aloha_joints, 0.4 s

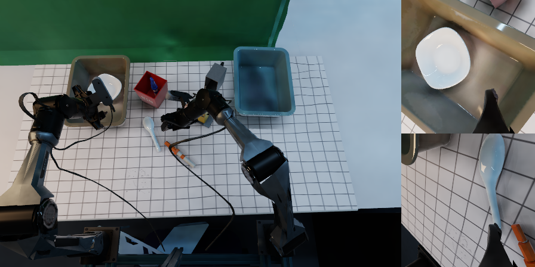R joints 27 129 -105 42 62 0, 376 63 84, -10 63 -77, 18 -75 -63, 39. L joints 3 96 -79 -9 52 70, 419 283 166, 43 -9 -90, -82 -46 -35, 41. Camera 73 -32 878, 33 -2 -94, -3 -100 1
[0.059, 1.668, -1.381, -0.149, 0.906, 1.220, 0.42, 0.467, 2.255, -1.841, 0.739, 1.088, -0.006, 0.40]

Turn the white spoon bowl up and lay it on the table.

[0.016, 1.502, -1.216, -0.208, 0.848, 1.035, 0.42, 0.501, 2.433, -2.053, 0.838, 1.152, 0.004, 0.41]
